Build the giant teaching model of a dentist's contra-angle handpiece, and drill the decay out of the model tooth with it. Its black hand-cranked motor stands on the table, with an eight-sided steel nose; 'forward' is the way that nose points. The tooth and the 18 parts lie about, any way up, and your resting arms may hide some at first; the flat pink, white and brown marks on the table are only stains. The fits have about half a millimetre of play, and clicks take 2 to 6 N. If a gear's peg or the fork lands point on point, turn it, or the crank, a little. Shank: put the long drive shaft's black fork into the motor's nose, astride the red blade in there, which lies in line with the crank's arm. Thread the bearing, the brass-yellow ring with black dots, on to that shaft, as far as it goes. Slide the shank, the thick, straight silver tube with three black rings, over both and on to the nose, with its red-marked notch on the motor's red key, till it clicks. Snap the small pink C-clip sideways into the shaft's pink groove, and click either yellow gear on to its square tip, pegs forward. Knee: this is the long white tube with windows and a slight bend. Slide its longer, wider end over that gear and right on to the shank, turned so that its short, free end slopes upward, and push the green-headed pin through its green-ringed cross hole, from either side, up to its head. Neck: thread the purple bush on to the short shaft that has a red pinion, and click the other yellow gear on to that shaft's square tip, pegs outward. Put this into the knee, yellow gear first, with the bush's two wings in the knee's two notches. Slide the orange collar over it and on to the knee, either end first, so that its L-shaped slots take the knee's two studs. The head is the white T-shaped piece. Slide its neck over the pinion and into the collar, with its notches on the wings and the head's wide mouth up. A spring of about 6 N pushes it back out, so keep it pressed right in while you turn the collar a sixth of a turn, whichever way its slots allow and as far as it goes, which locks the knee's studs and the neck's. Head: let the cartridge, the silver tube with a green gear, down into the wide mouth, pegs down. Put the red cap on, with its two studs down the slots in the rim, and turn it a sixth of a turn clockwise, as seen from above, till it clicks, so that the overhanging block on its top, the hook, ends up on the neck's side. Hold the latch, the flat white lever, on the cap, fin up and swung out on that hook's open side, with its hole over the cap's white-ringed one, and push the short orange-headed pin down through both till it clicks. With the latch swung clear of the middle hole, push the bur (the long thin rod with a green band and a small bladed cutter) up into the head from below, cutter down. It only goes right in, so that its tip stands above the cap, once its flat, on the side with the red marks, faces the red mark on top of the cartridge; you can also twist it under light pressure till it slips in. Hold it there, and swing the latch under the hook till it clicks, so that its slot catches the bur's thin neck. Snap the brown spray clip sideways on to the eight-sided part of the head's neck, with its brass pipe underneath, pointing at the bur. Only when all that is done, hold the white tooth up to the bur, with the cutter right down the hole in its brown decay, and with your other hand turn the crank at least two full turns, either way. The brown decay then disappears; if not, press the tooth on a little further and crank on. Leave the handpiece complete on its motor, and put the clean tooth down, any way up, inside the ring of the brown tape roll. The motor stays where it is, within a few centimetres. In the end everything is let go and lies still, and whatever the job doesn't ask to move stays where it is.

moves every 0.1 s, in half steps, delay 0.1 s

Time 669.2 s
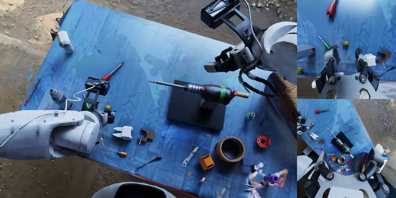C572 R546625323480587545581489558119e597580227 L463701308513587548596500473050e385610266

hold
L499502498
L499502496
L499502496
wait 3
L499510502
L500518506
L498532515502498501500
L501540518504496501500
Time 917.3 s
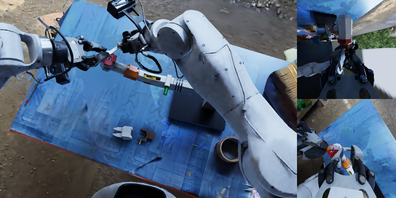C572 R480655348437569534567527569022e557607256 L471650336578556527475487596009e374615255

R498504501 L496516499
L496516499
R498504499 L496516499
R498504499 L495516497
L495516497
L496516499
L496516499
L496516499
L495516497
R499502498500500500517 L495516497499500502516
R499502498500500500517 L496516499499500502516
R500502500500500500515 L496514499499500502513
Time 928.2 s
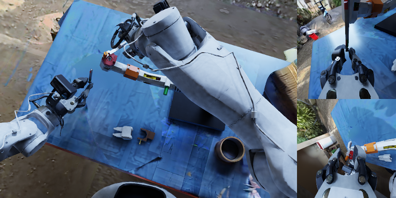C572 R484650346458577547551563442038e561605255 L454682328564523573568526432009e367612248

L506492500
hold
hold
hold
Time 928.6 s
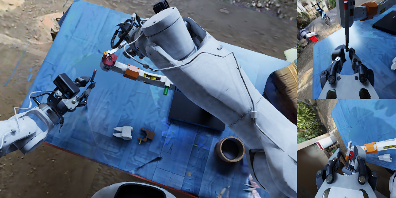C572 R484650346458577547551563442038e561605255 L454681328565524572567527431009e368612248

R498504501500502500496 L499514502
R497510503 L493530504
R488522503499502502500 L486558508498502499492
R487530506499504502500e486490502 L480576512
R487536506496504501500e482488503 L489576522
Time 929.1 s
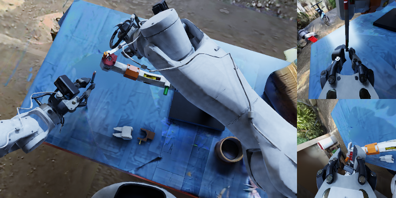C572 R482653347456576547548564441035e560606256 L452690330566523571566526430009e371615251

R494534508498504499500 L504568528
R492524508 L525542537
R495522504498504501500 L535526542e536536523
R496512501e492486500 L533510536e525526516
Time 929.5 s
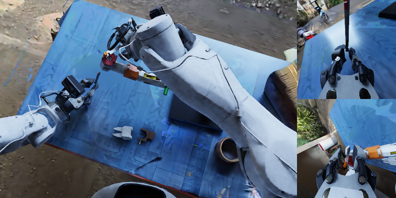C572 R481658349458577548547563439035e557605256 L456700336566524571566526430009e377622257

R498506499e494478500 L524504525
L511502511
L505500505
hold
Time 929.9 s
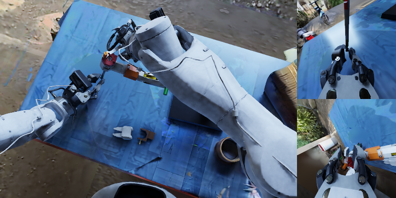C572 R481659349458577548547563438035e556603256 L458701339566524571566526430009e380624259

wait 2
L501494502
L501488504
L501488502
L502486501
L504486499
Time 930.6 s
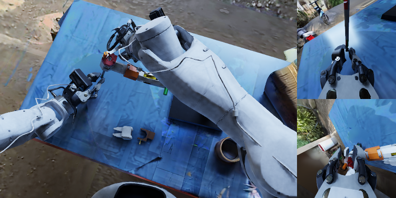C572 R481659349458577548547563438035e556603256 L459699340566524571566526430009e380623259

L504484499
L502484499
L502482501
L504484501
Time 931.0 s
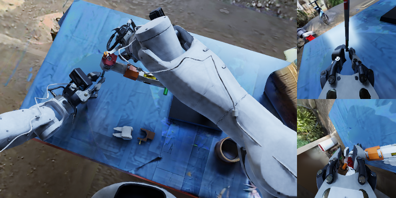C572 R481659349458577548547563438035e556603256 L460697339566525571566525429009e379622258

L504482501
L504482499
L504482499
L504484501
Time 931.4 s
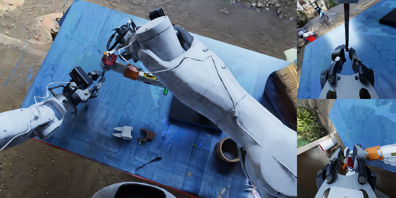C572 R481659349458577548547563438035e556603256 L460694339566524571566525430009e378621258

L504482501
L502484501
L504482501
L504482499
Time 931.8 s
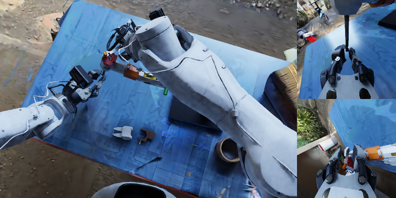C572 R481659349458577548547563438035e556603256 L461692339566525571566525429009e377619258

L504482499
L502484501
L502484501
L504482501
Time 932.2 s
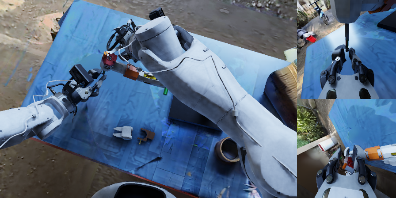C572 R481659349458577548547563438035e556603256 L462690339566525571566525429009e377618257

L504482501
L504482499
L502482499
L504482501
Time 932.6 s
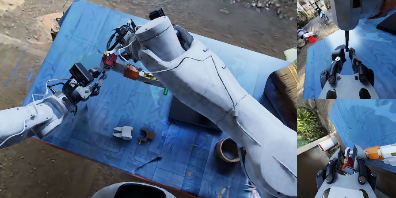C572 R481659349458577548547563438035e556603256 L463687339566524571566525429009e376617257

L504482501
L504482501
L504482501
L504482499e491500490
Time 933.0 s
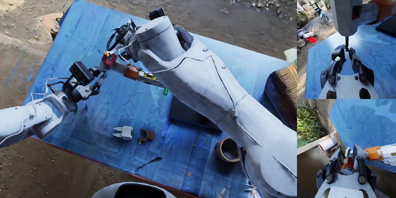C572 R481659349458577548547563438035e556603256 L464685338566525571566525429009e375616256

L502482499e491502490
L502484499
L504484499
L504484501
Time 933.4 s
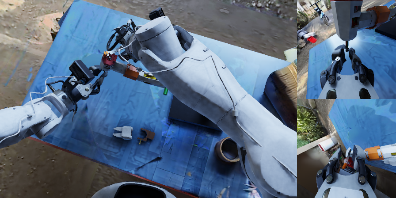C572 R481659349458577548547563438035e556603256 L464682338566525571566525429009e374616255

L502488501
L500494500
L500494500
L501494502
L501494502
L501494502
L501494502
L501494502
L500496500
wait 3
R505500496
R509500493
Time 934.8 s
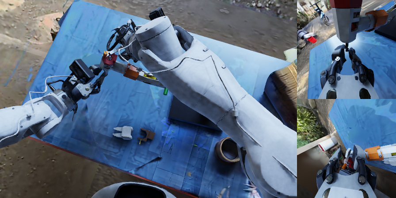C572 R480659348458577547547563438035e557603256 L465681338566524571566526430009e374615255

R514500492
R516500491
R511498495e511478495
R509498493494508500500e499476498
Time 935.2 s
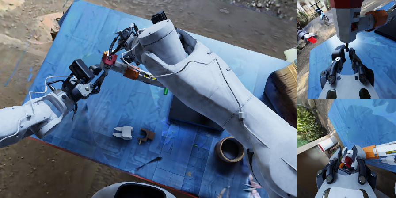C572 R482659346457577547546564438035e559602256 L465681338566524571566526430009e374615255

R512500492487516497500
R506502486484518500500
R502498493490512501500
R504500493490512501500e489484499
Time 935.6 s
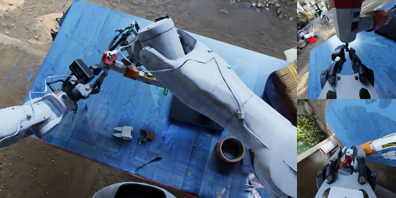C572 R484659344463582544540557428035e558600255 L465681338566524571566526430009e374615255

R505502488486518502500e487480499
R510500491485520498500
R507498496491512498500
R502498493490512501500
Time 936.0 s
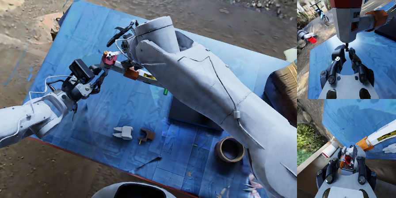C572 R485660341467586540531550419035e556598256 L465681338566524571566526430009e374615255

R503498489487518504500
R501496487485518504500e485484500
R502496493490512503500e487482497
R508496498491512498500
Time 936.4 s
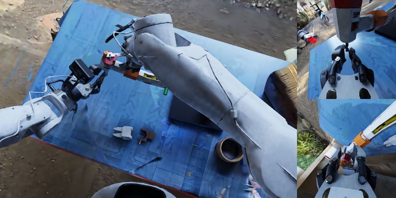C572 R484660339468588535521542412035e554596256 L465681338566524571566526430009e374615255

R506500492486518502500
R501500487482520503500
R501498487483520505500
R499496488485520504500
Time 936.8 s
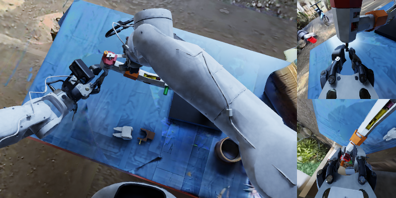C572 R485660336471591528508532405035e552596256 L465681338566524571566526430009e374615255

R499498488485520504500e499528504
R498498486483520507500e500538506
R491500484480522512500
R496500487482520509500
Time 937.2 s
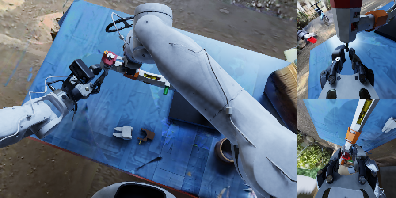C572 R485659333472593522492520402035e551600256 L465681338566524571566526430009e374615255

R494500487485520506500
R490500486484522509500
R490500486486520508500
R490500486490520507500
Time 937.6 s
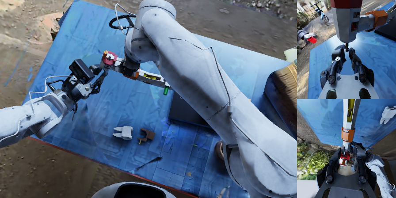C572 R484659331471594517477510403035e550606257 L465681338566524571566526430009e374615255

R491500484491520505500
R494500485492516502500e500530500
R495500489492518502500e496534501
R487500485491522505500
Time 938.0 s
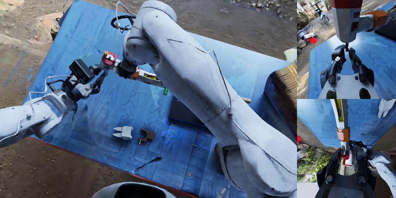C572 R484659329472595516462505407035e550609257 L465681338566524571566526430009e374615255

R487500485493518504500
R490500488497506503500
R492500494e496514499
R492502494e494514500
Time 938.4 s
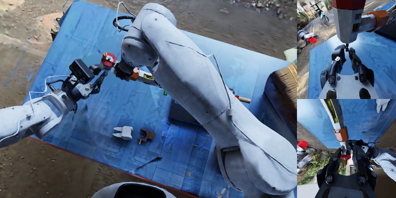C572 R483658327473595516455502411035e550612257 L465681338566524571566526430009e374615255

R492502494
R493502496
R500500500500500500500
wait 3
R499500498500500500507 L500500500501500502516
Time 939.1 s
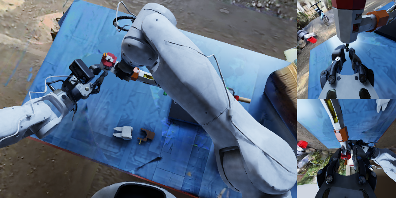C572 R483659327472595516455502411035e550613257 L465681338566524571566526430009e374615255

R499500498500500500507 L500500500501500502516
R500500500500500500505 L500500500500500500513
L499504498
L499504498
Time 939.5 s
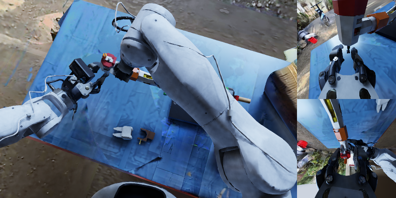C572 R483658327472595516455502411041e550613257 L465680339566524571566527430023e374615255

L499506498
L499506498
L499504498
L499504498
R502494499 L493502491
R506486498 L488502487
R511462495 L473496470
R516442491504500501500 L462492455499500496500
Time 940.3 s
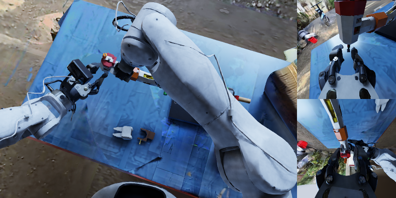C572 R484656326473595515455502411041e552612257 L462679336566524571566526430023e371614252

R516440491526504497523e550504494 L457490435495494483500
R514452492542506494523e571514488 L459494422490490472500
R507472479557500494515 L464500417484486457500
R511486478568496491500 L469502419481482447500
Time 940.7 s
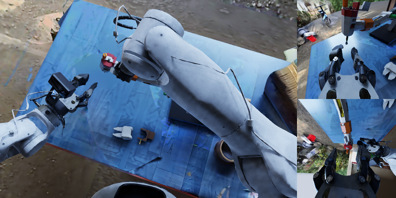C572 R487645326476587543451527417064e563613255 L454675323565513575575509434023e365614244

R510498468570488489500 L476506422480480443500
R509502464567482487500e578504468 L479504425479480441500
R508508462565476486500e573500465 L479506427479480441500e495532476
R512508463564472482500 L479506427480482443500e498536478
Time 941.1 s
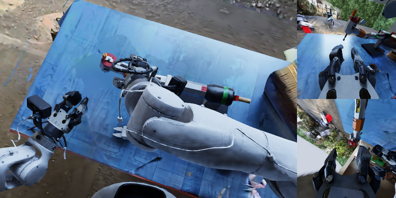C572 R488643321475557578463569438064e579616248 L449673310555496584579468447023e363618238

R512512463559468481500 L478504423480482443500
R512518461555464480500 L477502419480482445500
R514522463550460478500 L485504433485488461500
R515524465547458474500 L490508449489494476500
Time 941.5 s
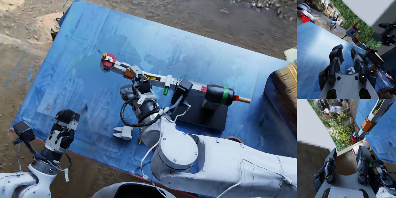C572 R490643315458525587486593467064e592617240 L444672296541488590566436461023e363623235

R517524466544456471500 L495506474495496489500
R518526468541454470500 L501506487e495510483
R519526472539452468500 L503504495e495508483
R522526475536454467500 L499504496
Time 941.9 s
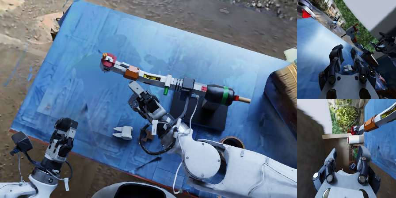C572 R490647307432510573513599499064e601615231 L444673293539487591564432464023e362625234

R521526478533454464500 L501504496
R518528476530452460500
R519528480527452457500
R519528480525452456500
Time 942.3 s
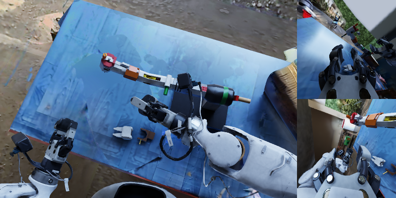C572 R493652301414518547534589529064e604609227 L443673293539488591564432464023e362625233

R517530481524452454500e493470510
R515534479522452452500e485468519 Le496502487
R514536482520454453500 Le496502485
R512538482519454451500
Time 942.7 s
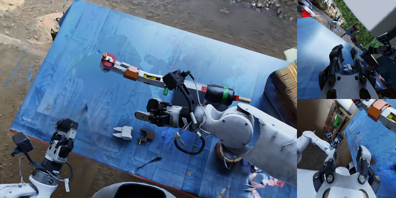C572 R495660295412543520546569556064e601603230 L444673292539488591564432464023e362626232

R511548480518456445500
R511550480518458445500
R511558480515460444500
R512564482513460442500
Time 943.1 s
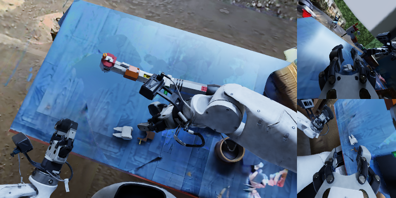C572 R497671291432573502547542577064e591594238 L444673292539488591564432464023e362626231

R510574483512464440500
R510582485515466442500
R508594485513468444500
R507602488512472447500 Le496502487
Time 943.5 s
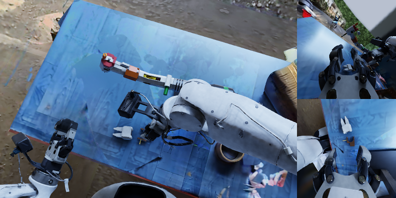C572 R499687288467594498538516591064e576590247 L444673292539488591564432464023e362626230

R506584490508480460500 Le496502485
R504564491503486474500
R504532501503494487500
R504512499
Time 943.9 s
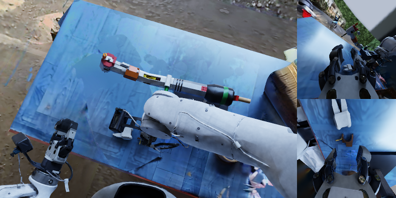C572 R499701286487599499530505595064e563592253 L444673292539488591564432464023e361626229

R504502501
R504500501
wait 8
R500510500
R500520500
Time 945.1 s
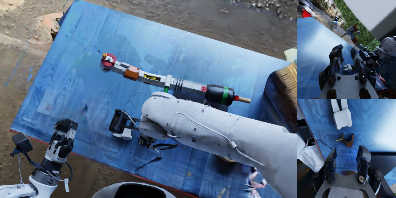C572 R500701286488599499531504595064e562593253 L444673292539488591564432464023e361626229

R499536498500502500500
R497546497
R495544495
R495540497
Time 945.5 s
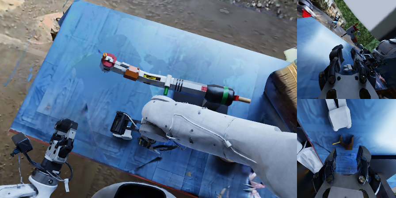C572 R500708286488599500531504595064e561596254 L444673292539488591564432464023e361626229

R496528499
R496520499
R496508499
R496504501
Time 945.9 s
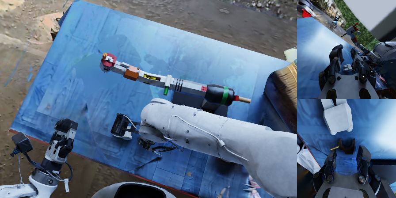C572 R500712286488599500531504595064e559599255 L444673292539488591564432464023e361626229

R498502501499500498460
R498502499499500498460
R498502499500500500460
R498502499500500500460
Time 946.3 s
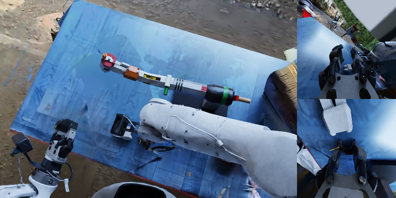C572 R500712286489599500531504595041e559599255 L444673292539488591564432464023e361626229

R498502499500500500460
R498500499500500500460
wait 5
R498488499 L515502494500500500507
R499476498 L530504489500500500507
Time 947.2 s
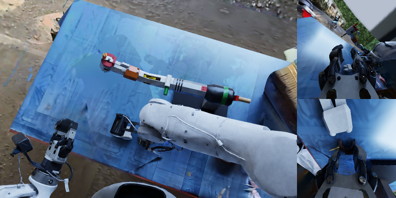C572 R500712286489599500531504595041e560598255 L444673292539488591565433464026e362628230

R495438504498508507490 L561508474499502498505
R491406507497518511490 L581512465
R479386514495532518490 L572512469e528564490
R469380515492542523490 L550508478e521550479
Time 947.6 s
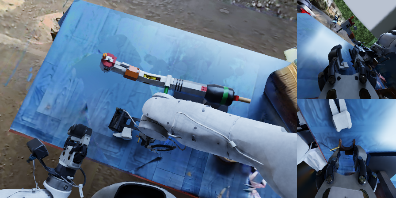C572 R498697286482598498543510590041e565592252 L458675287540488591563432463030e366636230

R457394518492552529490 L518506491
R448408521490556532490 L507504496
R443430518487558535490
R438442522487560535490
